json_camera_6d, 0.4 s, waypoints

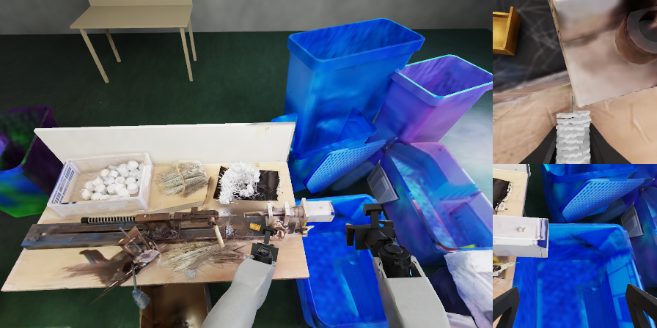R 377 199 791, 9 -20 98, 99 -11 -11, 89. L 79 358 1020, 12 12 98, 98 17 -14, 25. Base. Camera 1034, 0 -64 -77
{"right": {"position": [0.377, 0.199, 0.791], "rotation": [-0.127, -0.975, -0.184, 0.988, -0.107, -0.114], "gripper": 0.089}, "left": {"position": [0.079, 0.358, 1.020], "rotation": [0.183, -0.978, 0.100, 0.975, 0.168, -0.143], "gripper": 0.025}, "base": [0.000, 0.000, 0.000]}

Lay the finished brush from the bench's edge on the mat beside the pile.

{"right": {"position": [0.376, 0.199, 0.791], "rotation": [-0.127, -0.975, -0.182, 0.988, -0.107, -0.114], "gripper": 0.089}, "left": {"position": [0.077, 0.346, 0.962], "rotation": [0.185, -0.978, 0.099, 0.975, 0.171, -0.142], "gripper": 0.020}, "base": [0.000, 0.000, 0.000]}
